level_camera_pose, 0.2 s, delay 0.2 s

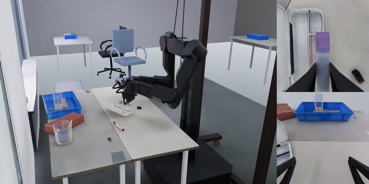R -182 701 1972, -88 36 -33, -36 -2 93, 99. L -89 732 1772, -31 90 30, 68 -1 74, 24. Camera 797, 0 34 94, 100 0 0
R454675743412536467464498593099 L478683693469590530568499574024

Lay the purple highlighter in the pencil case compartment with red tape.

R455675743412536467464498593099 L477684692469590529567500574014
